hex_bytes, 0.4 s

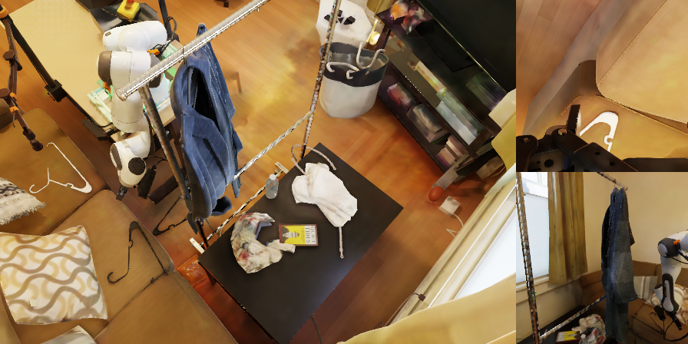R -625 1664 765, -44 89 12, -25 1 -97, 89. Camera 1827, 0 89 46, 100 0 0

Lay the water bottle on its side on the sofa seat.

99E6CF6B27338416D9002
